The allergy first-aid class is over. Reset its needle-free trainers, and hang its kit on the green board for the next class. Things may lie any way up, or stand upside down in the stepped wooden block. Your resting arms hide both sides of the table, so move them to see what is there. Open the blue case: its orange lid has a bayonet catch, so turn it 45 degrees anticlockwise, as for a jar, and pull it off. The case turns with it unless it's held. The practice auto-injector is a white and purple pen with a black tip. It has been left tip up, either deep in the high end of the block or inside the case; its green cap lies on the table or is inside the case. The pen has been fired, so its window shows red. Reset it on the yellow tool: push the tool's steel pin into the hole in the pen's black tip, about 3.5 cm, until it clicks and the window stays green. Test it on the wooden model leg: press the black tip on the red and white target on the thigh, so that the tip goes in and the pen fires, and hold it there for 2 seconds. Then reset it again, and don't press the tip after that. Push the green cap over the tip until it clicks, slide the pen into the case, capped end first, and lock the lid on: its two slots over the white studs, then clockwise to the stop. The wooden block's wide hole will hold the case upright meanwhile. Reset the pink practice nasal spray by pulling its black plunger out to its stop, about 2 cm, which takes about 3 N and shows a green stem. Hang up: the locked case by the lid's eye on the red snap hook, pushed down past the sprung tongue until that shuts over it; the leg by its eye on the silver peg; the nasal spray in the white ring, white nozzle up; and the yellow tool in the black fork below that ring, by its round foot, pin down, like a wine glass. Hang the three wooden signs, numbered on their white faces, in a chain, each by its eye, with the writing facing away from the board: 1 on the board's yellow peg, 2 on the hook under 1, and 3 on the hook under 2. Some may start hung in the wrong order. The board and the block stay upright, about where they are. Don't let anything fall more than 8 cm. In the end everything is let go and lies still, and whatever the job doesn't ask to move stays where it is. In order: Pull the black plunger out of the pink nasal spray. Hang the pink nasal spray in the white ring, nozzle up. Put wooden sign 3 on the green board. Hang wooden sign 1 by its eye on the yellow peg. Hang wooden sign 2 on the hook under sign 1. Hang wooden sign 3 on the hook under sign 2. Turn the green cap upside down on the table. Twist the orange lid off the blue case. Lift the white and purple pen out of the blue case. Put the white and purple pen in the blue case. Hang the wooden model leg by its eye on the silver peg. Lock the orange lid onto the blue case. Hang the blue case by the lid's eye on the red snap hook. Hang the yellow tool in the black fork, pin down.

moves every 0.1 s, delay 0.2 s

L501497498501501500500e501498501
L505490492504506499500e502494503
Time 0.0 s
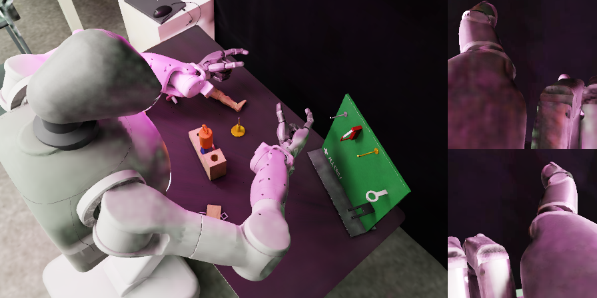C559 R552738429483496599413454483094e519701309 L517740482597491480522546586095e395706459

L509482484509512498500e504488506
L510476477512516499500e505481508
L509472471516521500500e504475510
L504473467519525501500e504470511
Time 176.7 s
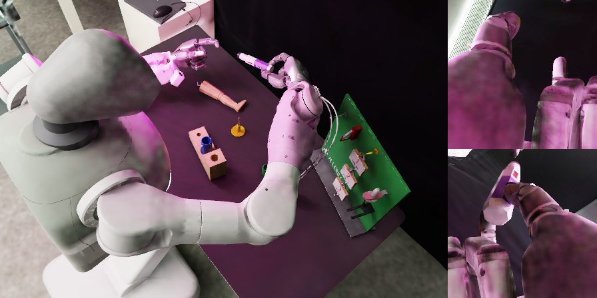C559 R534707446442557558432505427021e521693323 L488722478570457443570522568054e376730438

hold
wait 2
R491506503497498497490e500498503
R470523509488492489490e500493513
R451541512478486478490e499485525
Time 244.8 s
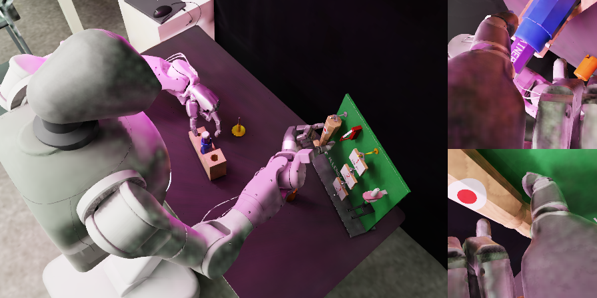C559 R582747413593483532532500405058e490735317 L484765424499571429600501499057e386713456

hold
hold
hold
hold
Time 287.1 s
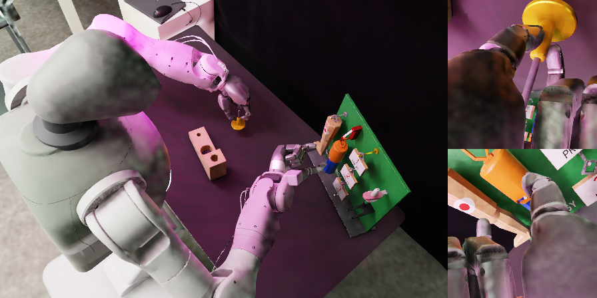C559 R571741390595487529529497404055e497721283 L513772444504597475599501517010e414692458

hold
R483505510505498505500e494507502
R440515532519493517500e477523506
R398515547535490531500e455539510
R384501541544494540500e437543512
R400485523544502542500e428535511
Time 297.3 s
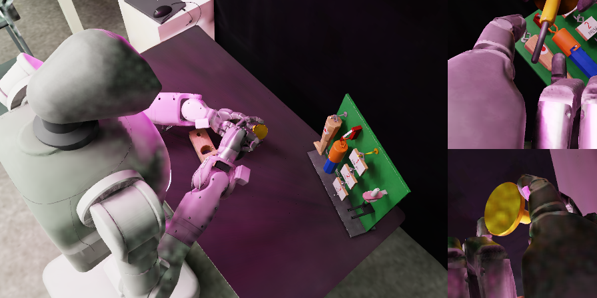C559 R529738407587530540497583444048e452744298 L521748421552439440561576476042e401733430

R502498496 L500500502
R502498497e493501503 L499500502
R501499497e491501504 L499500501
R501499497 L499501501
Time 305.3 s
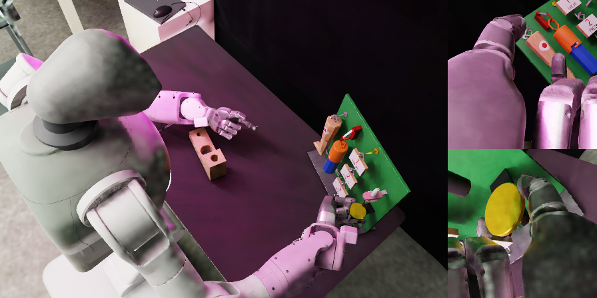C559 R599754350595518526526500404048e493720278 L520749424552439440561576476043e401732432

R503499500
R502501501
R502502501
R503502501
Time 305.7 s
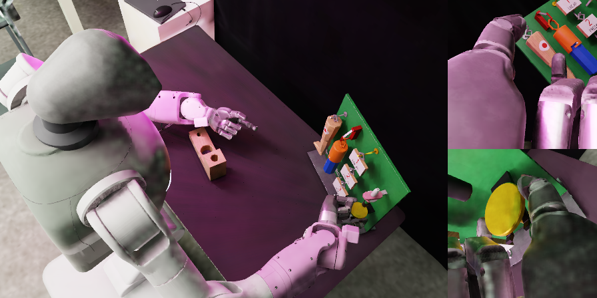C559 R600755351595518526526500404048e495719278 L520749424552439440561576476043e401732432

R502501501
R501501501
R500503501
R500503501
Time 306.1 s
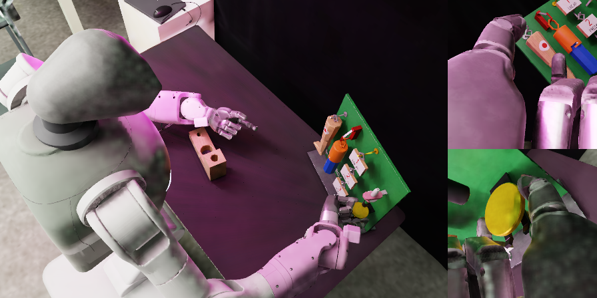C559 R601755351595518526526500404048e495720279 L520749424552439440561576476043e401732432

hold
Re503496498
Re502496498
hold
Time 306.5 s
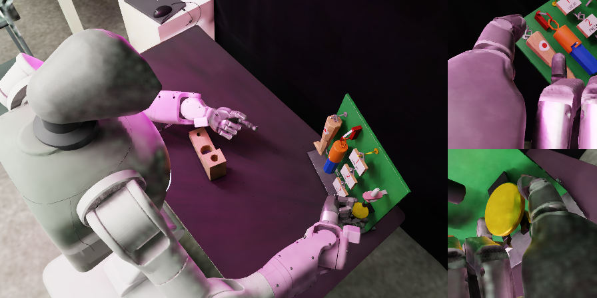C559 R601756351595518526526500404048e495720280 L520749424552439440561576476043e401732432

hold
hold
hold
hold
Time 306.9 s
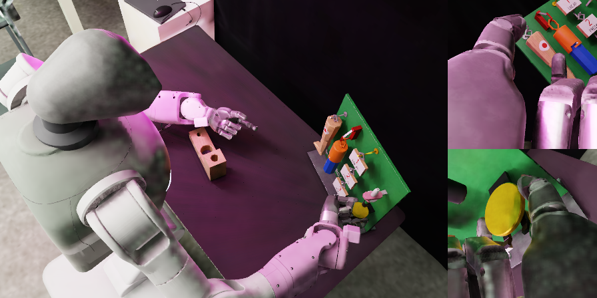C559 R601756351595518526527500404048e496719279 L520749424552439440561576476043e401732432

hold
R500500500500500501514
R500500500500500501513
R500500500500500500511
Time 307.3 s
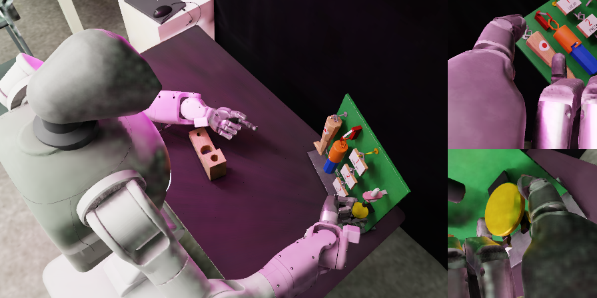C559 R601756351595518526526500404048e496719279 L520749424552439440561576476043e401732432

hold
hold
hold
hold
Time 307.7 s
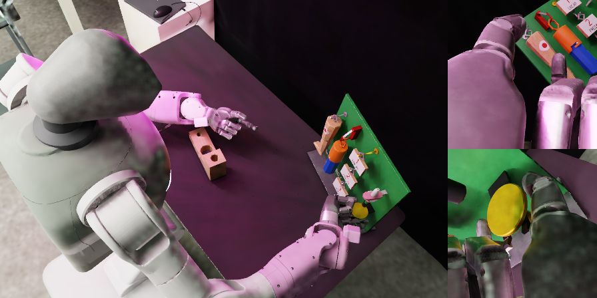C559 R601756351595518526526500404057e496719279 L520749424552439440561576476043e401732432

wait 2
R494499498
R489498497
R492499497
R492499497
R489498497
R487498496
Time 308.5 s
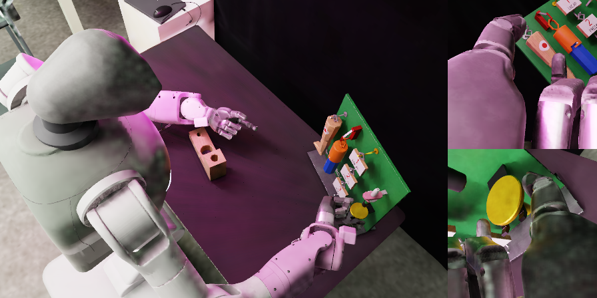C559 R597755350595518526526500404057e494718276 L520749424552439440561576476043e401732432

R492499497
R492499497
R489497497
R488498496
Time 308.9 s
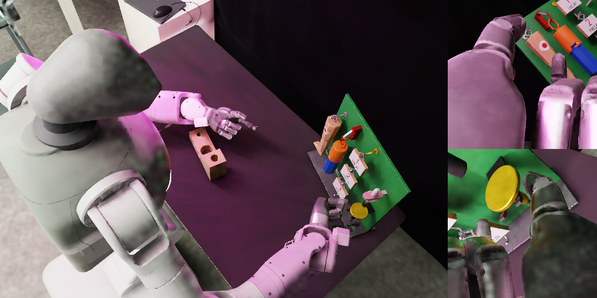C559 R593755349595518526526500404057e491717272 L520749424552439440561576476043e401732432

R489499496
R491499497
R493499498
R493499498
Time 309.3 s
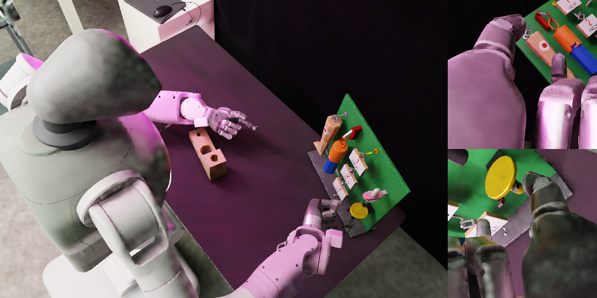C559 R588754347595518526526500404057e488715268 L520749424552439440561576476043e401732432

R493499498
R494499498
R494499498
R495499498
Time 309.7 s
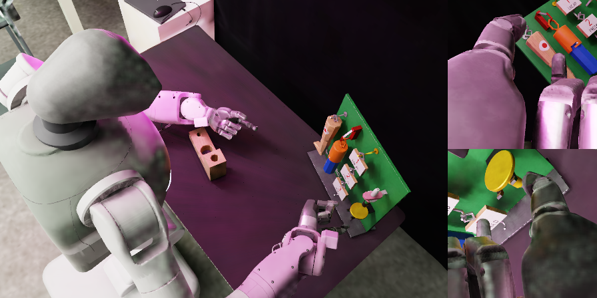C559 R585753347595518526526500404057e486714266 L520749424552439440561576476043e401732432

R495499499
R496499499
R496499499
R496499499
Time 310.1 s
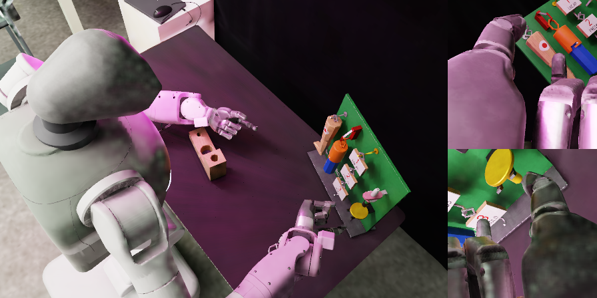C559 R583753346595518526526500404057e485713264 L520749424552439440561576476043e401732432

R497500499
R497500499
R497499499
R497499499
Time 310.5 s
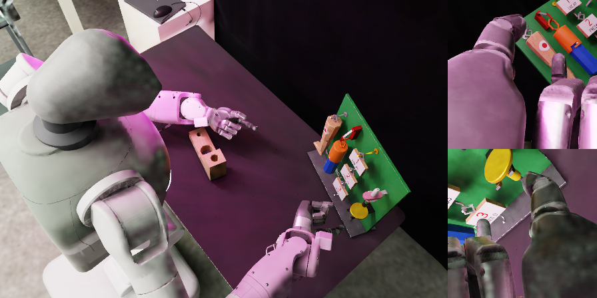C559 R581753346595518526526500404057e484713263 L520749424552439440561576476043e401732432

R497499499
R497499499
R497499499
R497500499
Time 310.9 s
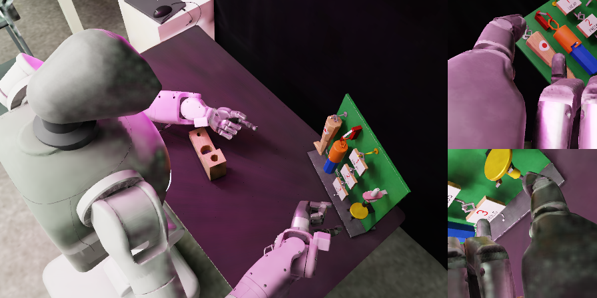C559 R580752345595518526526500404057e483712262 L520749424552439440561576476043e401732432

R497500499
R498499500
hold
hold
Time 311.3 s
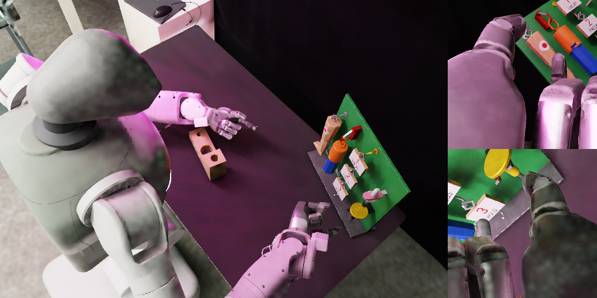C559 R578752345595518526526500404057e482712261 L520749424552439440561576476043e401732432

hold
hold
hold
hold
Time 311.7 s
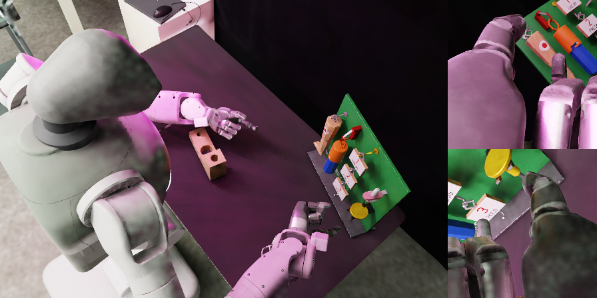C559 R578752345595518526526500404057e482712261 L520749424552439440561576476043e401732432

hold
hold
hold
hold
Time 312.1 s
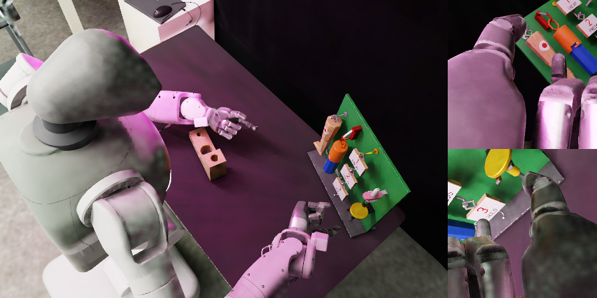C559 R578752345595518526526500404057e482712261 L520749424552439440561576476043e401732432

hold
hold
hold
hold
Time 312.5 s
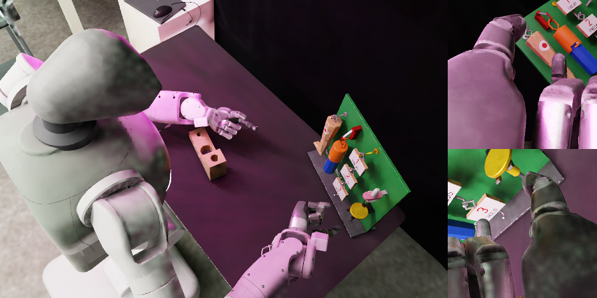C559 R578752345595518526526500404057e482712261 L520749424552439440561576476043e401732432

done
